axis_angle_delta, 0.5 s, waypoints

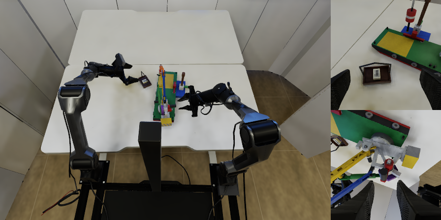R 288 -96 181, 16 67 -72, -93 -13 -33, 31. L 502 168 144, 38 -77 -52, -90 -44 0, 99. Camera -198 -17 968, 50 0 -87, 3 -100 2

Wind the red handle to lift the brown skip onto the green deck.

right position: 0.5 1.3 -1.4; rotation: 0.23 -0.93 0.27 0.5; gripper: 3.0
left position: 0.0 0.0 0.0; gripper: 10.0
